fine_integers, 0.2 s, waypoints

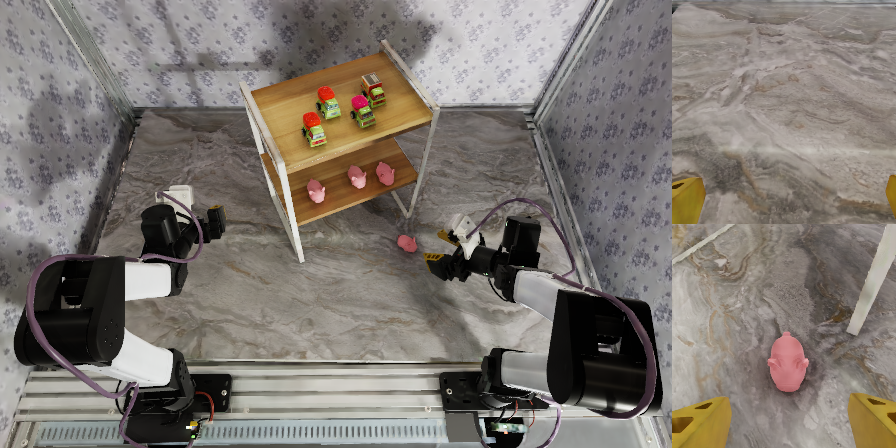R 283 -217 71, 54 71 -46, 79 -61 0, 57. L 380 321 69, 89 3 -45, 4 -100 2, 93. Camera -112 -4 852, 50 0 -86, -1 -100 -1
28294,-21726,7052,-21071,-10392,-12788,5703,37953,32096,6899,-26742,-654,-16401,9295

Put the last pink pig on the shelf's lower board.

29429,-20429,6198,-21054,-10426,-12728,5656,37961,32091,6921,-26741,-658,-16415,9300
